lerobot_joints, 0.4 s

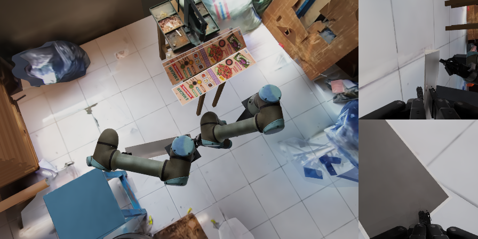R joints 154 43 70 -239 -108 -157, 126 92 16, 53 37 -77, 57 -82 0, 0. L joints 137 9 61 -104 -114 -105, 259 593 159, -22 -83 -51, -13 -49 86, 11. Camera -208 429 2247, 24 -14 -96, -52 -86 0
{"right_j1.pos": 153.6, "right_j2.pos": 42.9, "right_j3.pos": 69.8, "right_j4.pos": -239.5, "right_j5.pos": -107.5, "right_j6.pos": -156.8, "right_grip.pos": 0, "left_j1.pos": 136.8, "left_j2.pos": 8.8, "left_j3.pos": 60.9, "left_j4.pos": -104.4, "left_j5.pos": -113.8, "left_j6.pos": -104.8, "left_grip.pos": 12}

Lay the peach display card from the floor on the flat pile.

{"right_j1.pos": 153.6, "right_j2.pos": 40.5, "right_j3.pos": 74.2, "right_j4.pos": -241.4, "right_j5.pos": -107.5, "right_j6.pos": -156.8, "right_grip.pos": 0, "left_j1.pos": 136.8, "left_j2.pos": 8.0, "left_j3.pos": 61.9, "left_j4.pos": -104.5, "left_j5.pos": -113.8, "left_j6.pos": -104.8, "left_grip.pos": 0}
